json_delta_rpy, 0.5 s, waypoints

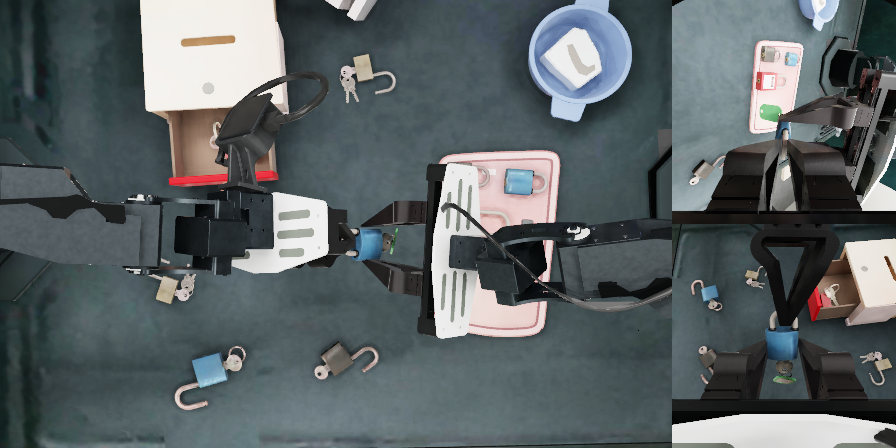R -35 -17 186, 5 70 -71, 100 -7 0, 29. L -30 11 208, -5 -71 -70, 7 -70 71, 4. Camera -2 16 869, -2 0 -100, -1 -100 0

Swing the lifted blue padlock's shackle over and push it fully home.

{"right": {"position": {"x": 1.1, "y": -0.3, "z": 0.0}, "rotation": {"roll": 0.0, "pitch": -0.2, "yaw": -0.2}, "grip": 0.00}, "left": {"position": {"x": 1.0, "y": -0.9, "z": -5.1}, "rotation": {"roll": 0.0, "pitch": -0.3, "yaw": 0.2}, "grip": 0.66}}
